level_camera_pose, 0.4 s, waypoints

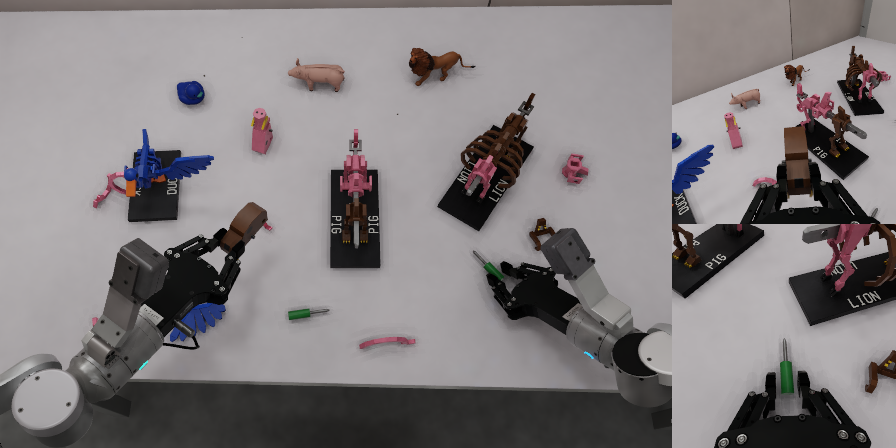R 230 830 290, -52 56 64, 78 1 62, 21. L -138 687 281, 55 26 79, 82 0 -58, 21. Camera 848, -1 91 41, 100 1 0
R558708322448556564578501562021 L466672320555526579582500442021

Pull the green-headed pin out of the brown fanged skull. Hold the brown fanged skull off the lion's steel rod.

R561695320447561559570493571040 L466672320555526579582500442000
